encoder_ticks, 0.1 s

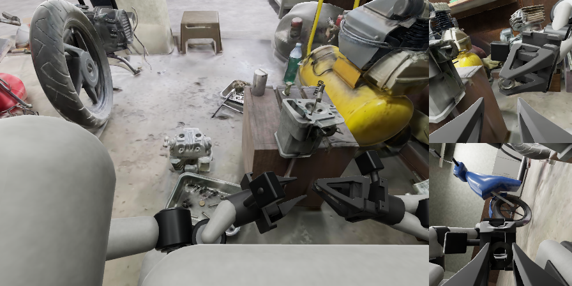R joints -22 105 -69 -130 103 9 -70, 289 -145 359, 32 94 12, 25 4 -97, 21. L joints -19 61 -79 -138 0 -14 8, 280 -92 362, 34 -94 1, -91 -33 -24, 33. Torso joints 0. Base. Camera 66 61 723, 68 1 -73, 1 -100 -1
1794,3243,1265,569,3217,2149,1254,21,1831,2747,1148,483,2045,1891,2144,33,0,0,0,2048

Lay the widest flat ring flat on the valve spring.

1772,3260,1298,599,3218,2179,1250,10,1814,2790,1159,483,2090,1854,2105,34,0,0,0,2048
